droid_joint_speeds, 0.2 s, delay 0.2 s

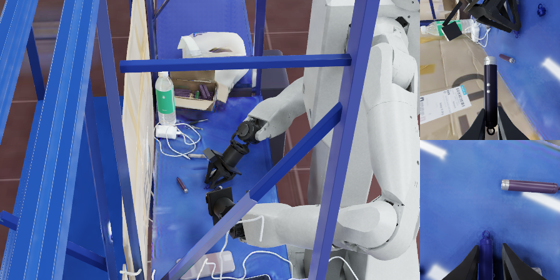R joints 7 -19 41 108 -25 -44 -22, 426 38 15, 62 33 -71, 47 -88 0, 23. L joints 31 76 -73 -109 -49 -23 -14, 433 203 135, 33 -85 -40, -10 39 -91, 12. Camera 503 1522 1564, -4 -74 -68, -100 5 0

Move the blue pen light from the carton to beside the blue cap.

[0.05, -0.11, 0.01, 0.40, -0.15, -0.14, -0.19, 0.74, 0.00, 0.00, 0.00, 0.00, 0.00, 0.00, 0.00, 1.00]
